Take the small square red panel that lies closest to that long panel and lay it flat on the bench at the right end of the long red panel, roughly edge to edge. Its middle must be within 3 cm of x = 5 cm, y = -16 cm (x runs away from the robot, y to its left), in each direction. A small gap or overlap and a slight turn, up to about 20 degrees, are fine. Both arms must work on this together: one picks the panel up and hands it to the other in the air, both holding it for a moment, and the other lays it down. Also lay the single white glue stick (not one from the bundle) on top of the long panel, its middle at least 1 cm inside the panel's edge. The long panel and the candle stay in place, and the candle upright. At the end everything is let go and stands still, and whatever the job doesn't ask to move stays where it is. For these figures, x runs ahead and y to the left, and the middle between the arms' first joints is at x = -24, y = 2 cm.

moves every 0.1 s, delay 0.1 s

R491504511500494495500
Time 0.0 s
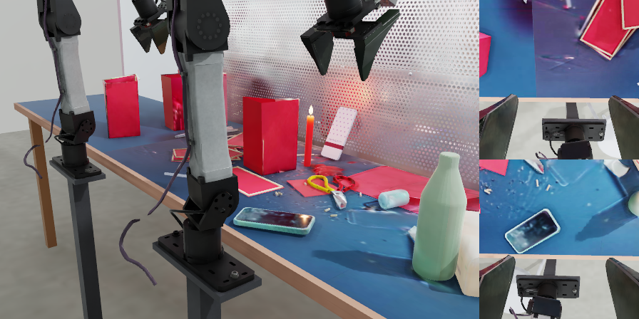C517 R552525456536588530561502421087 L444526598537588529562500422087

R482508522500487490500
R482506520500488490500
R483498521502487485500
R487497523503487481500
R490500519502490485500
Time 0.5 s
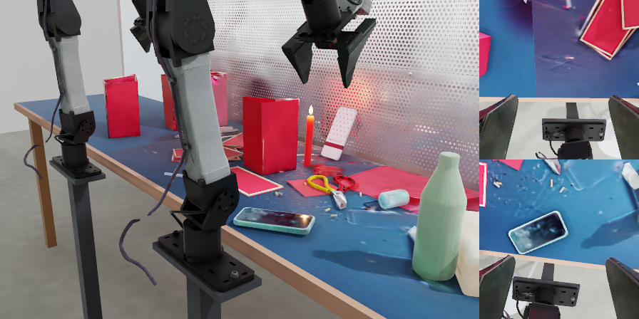C517 R544530464536586535573498431087 L444526598537588529562500422087

R489500522502488483500
R491499525503487481500
R491500520502490484500
R491498522503489483500
R492497525503488481500
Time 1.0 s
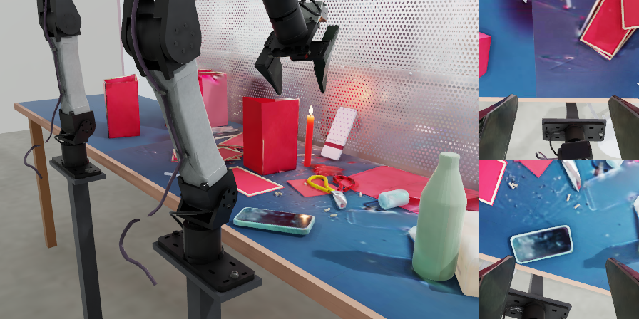C517 R535535473539581544584488448087 L444526598537588529562500422087

R493498520503490484500
R491498523503489483500
R492497526505488481500
R493496521504490484500
R492497524505489483500
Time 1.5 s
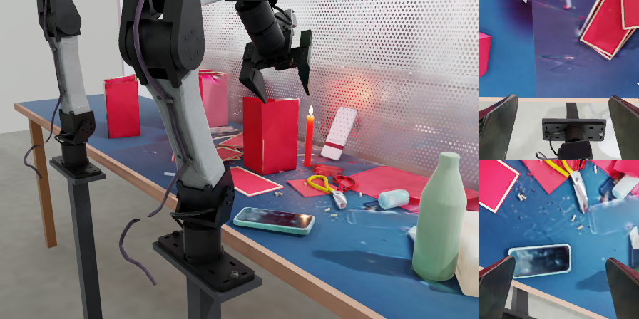C517 R527540483540576552591475466087 L444526598537588529562500422087

R492496527506488481500
R493496522505490484500
R492496526505488483500
R492494530507487482500
R493495524506490484500
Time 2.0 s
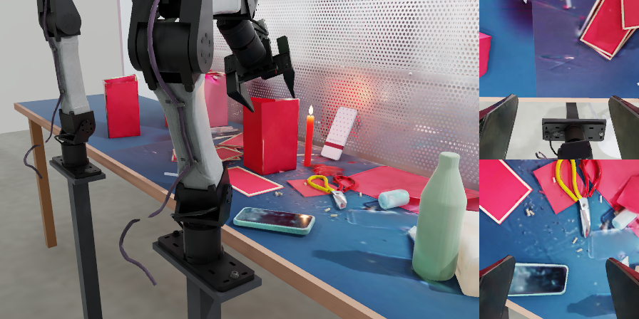C517 R521544491541569560591462482087 L444526598537588529562500422087

R491496527506488484500
R491495531507487482500
R492495526506489485500
R491498529506488484500
R490500533506487483500
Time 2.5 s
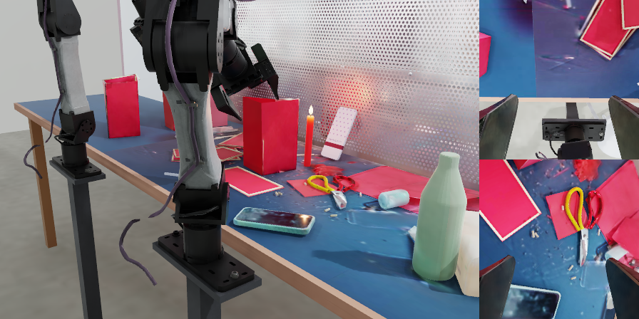C517 R514548500537562569586449499087 L444526598537588529562500422087

R492500528505489486500
R490501531505487485500
R489499535506486484500
R490498529506488486500
R488502531506487485500
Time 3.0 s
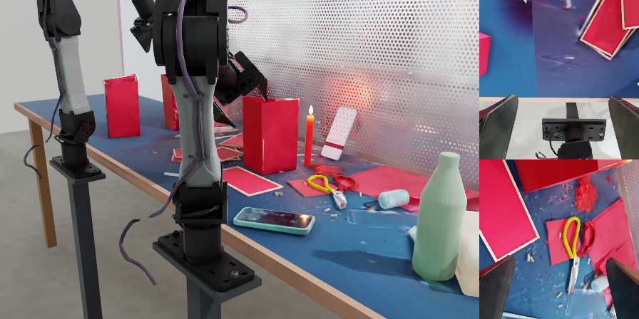C517 R509553510532557576577437515087 L444526598537588529562500422087

R487501534507485484500
R489498530506487487500
R487501533506485487500
R485501536507483486500
R485500530506485489500
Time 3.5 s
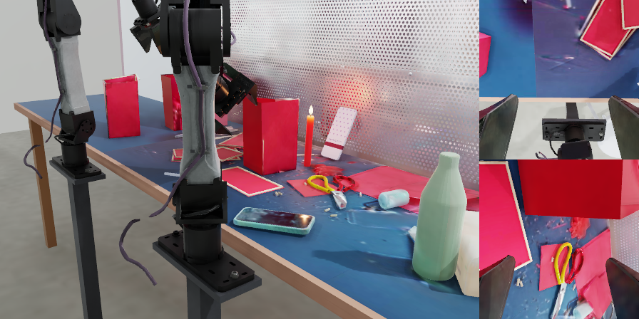C517 R505559519527552581563427526087 L444526598537588529562500422087

R482504533505483488500
R481503537507481487500
R484501531507484489500
R483506532506482488500
R482504535507480487500
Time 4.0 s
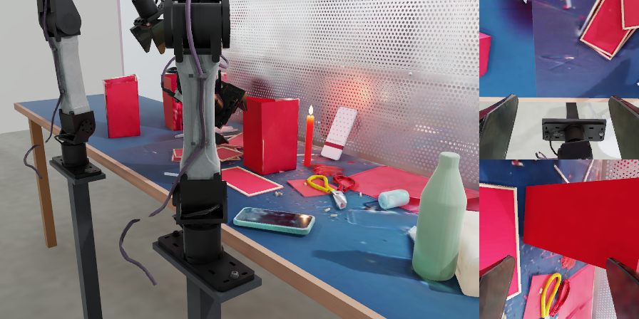C517 R500566529518550585547420537087 L444526598537588529562500422087

R485500531507483489500
R485504533506482488500
R486503536507480487500
R488501531507484489500
R490500532507484489500
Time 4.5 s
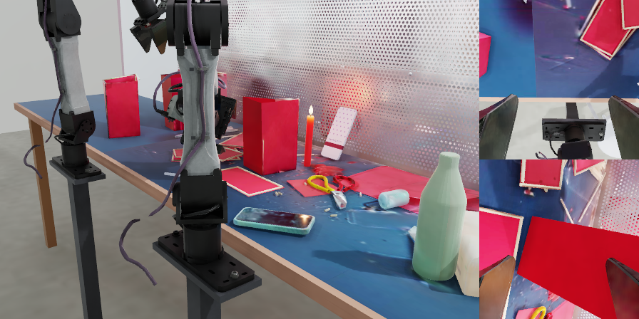C517 R495575538506549587527415546087 L444526598537588529562500422087

R493491534510484490500
R494491537510484490500
R496489529509488492500
R495487526509489493500
R496486524509490494500
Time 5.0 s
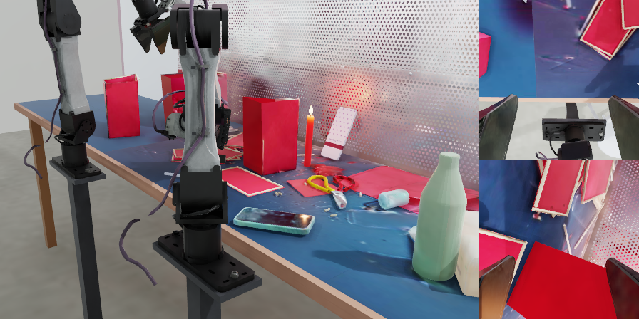C517 R493582545496549587510414549087 L444526598537588529562500422087

R498489525509491494500
R500491522508492495500
R499490520507493496500
R499488520507494496500
R499487520507494496500
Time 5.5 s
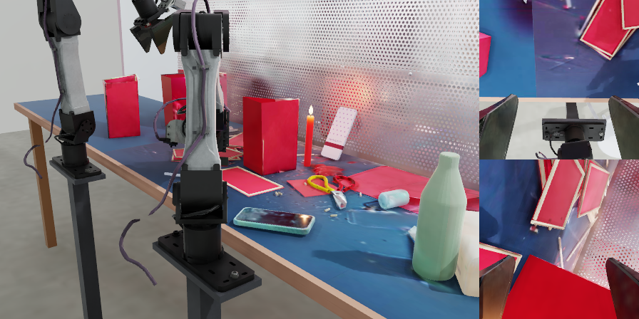C517 R492584549491548587500413549087 L444526598537588529562500422087

R500489519507494496500
R501489516506495497500
R501488514506496498500
R500486513507497499500
R500486513506498499500
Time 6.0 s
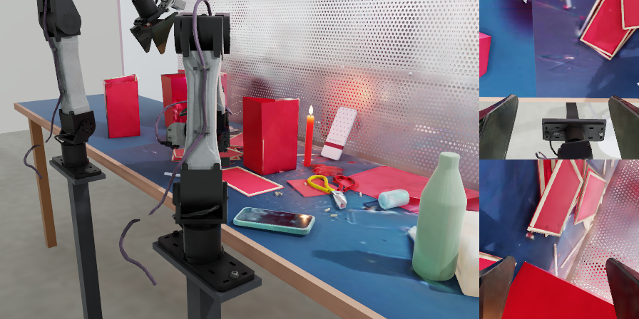C517 R492585551488548587495412548087 L444526598537588529562500422087

R501486512506499500500
R501487511506499500500
R501488509505499500500
R501493506503499500500
R500496503
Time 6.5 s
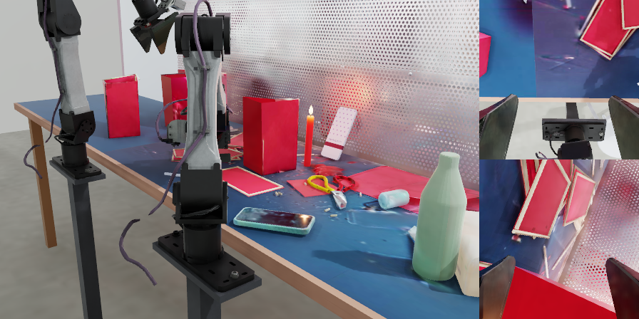C517 R492582554487544589495410544087 L444526598537588529562500422087

hold
hold
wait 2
R499509502
R498516504
R497520505
